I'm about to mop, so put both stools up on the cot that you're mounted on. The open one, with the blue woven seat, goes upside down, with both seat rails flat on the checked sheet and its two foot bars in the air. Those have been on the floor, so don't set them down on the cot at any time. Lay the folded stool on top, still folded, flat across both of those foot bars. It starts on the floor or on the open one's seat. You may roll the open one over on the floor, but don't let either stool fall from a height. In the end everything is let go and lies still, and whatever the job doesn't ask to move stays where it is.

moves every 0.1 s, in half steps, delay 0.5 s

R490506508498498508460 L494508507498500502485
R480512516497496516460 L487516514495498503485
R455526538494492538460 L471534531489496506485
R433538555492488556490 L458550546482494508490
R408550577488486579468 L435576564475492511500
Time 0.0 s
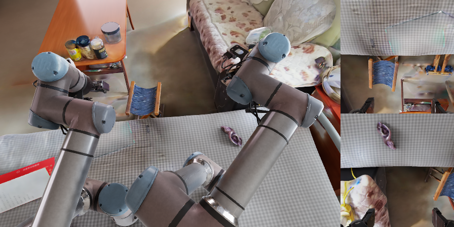C555 R558652399496586550400500491088 L414653386497587549400501492088

R391556592484484597483 L416594580469492512500
R381558600481484610500 L400612589465492511500
R376558603478486616500 L388624595463492509500
R376558603475490619500 L381630598464494507500
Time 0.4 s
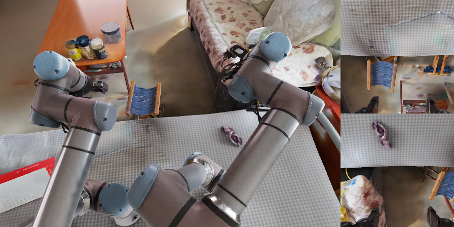C555 R555653401489587549401493490068 L412656387495588546400499491074

R376556603473492621500 L379634599464494505500
R376560603469498620500 L375636598467496501500
R378562603464504621500 L376638597469498500500
R377572607457512616500 L374640594472498498500
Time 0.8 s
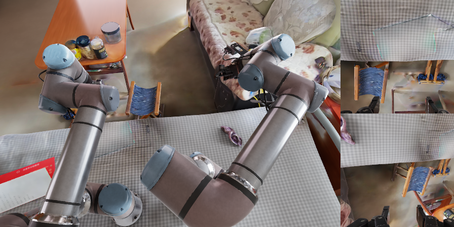C555 R541661413449576540414451484044 L402668398489594533401492488073

R377580611450518610500 L374640594474500497500
R378594615443526596500 L372642592477500495500
R379606618435530585500 L372642592477500493500
R384618617429534565500 L373644590481500492500
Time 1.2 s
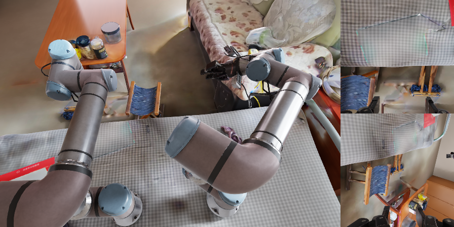C555 R526668425416546530450414490044 L387684410486597519401489487073

R392620608429532548500 L373644588483502492500
R415604584440526530500 L404610568487502493500
R418610579437524516500 L403612565489502494500
R418618577434524504500 L400614567491502492500
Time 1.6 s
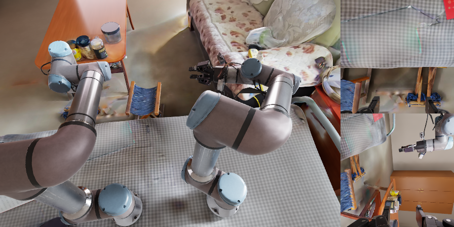C555 R510677438406510531493401512044 L372701421488599508401489488073

R416632578426522495500 L391626573491502492500
R414646580419522487500 L384636578494502491500
R418658579413518478500 L379642581496504491500
R421668575408516471500 L375646580496504491500
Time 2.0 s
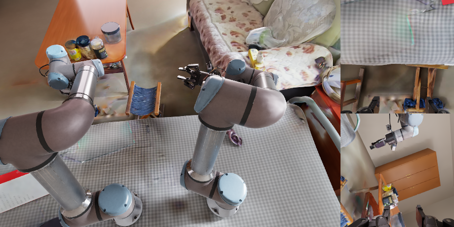C555 R498690450409501541516409538044 L359717430491600501401491490073

R428678569405514466500 L375648580498504491500
R434684564402512461500 L373650580500504492500
R443694556398512458500 L376650576501504494500
R449700551397512456500 L376650574503504495500
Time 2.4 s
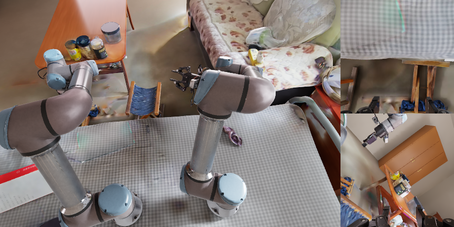C555 R488706461414517547520424562044 L346732439494600497401494491073

R459692538403514457500 L388638566505504495500
R468682526411514457500 L398626558505504497500
R477648514430512465500 L419600544505504497500
R484616507447510472500 L438576534
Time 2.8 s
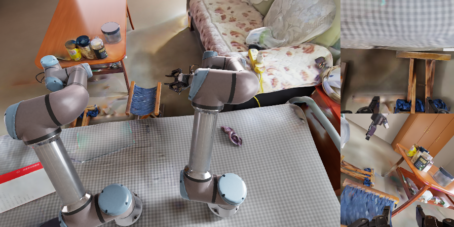C555 R480727470421546540516452586044 L331749449498600496400498492073

R489576502465508480500 L461550522
R494546499480506490500 L477530514
R496526499489502494500 L486516507
R498514500 L493508505
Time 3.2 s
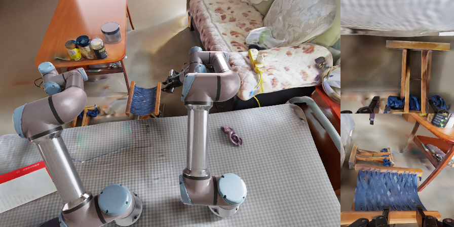C555 R475749475433571520516487598044 L318765456500600498400500494073

R500508500 L495504503
R500504500
hold
hold
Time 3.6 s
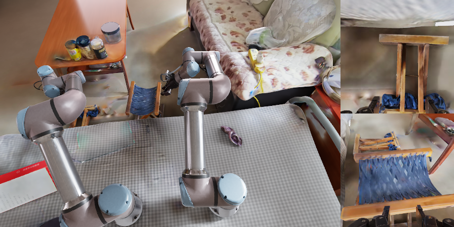C555 R474758475439578512518499598044 L313771459500600499400500495073

hold
hold
hold
R500510498502500498500 L500510498
